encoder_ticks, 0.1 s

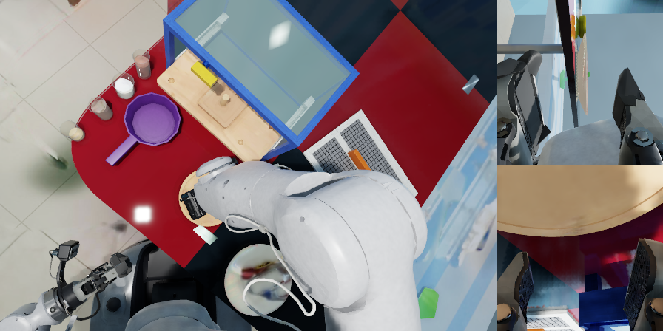R joints -149 107 105 -100 -4 -12 25, 350 -142 34, 13 -24 -96, 90 44 1, 61. L joints 118 -79 -91 -75 -18 -53 -69, 139 126 9, 50 -87 0, 0 0 100, 42. Camera 297 3 846, 10 -22 -97, -2 -97 22
356,3262,3241,910,2003,1917,2332,61,3393,1152,1014,1198,1842,1446,1264,42

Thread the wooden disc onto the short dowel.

307,3210,3256,948,1929,1895,2378,60,3393,1152,1014,1198,1842,1446,1264,42
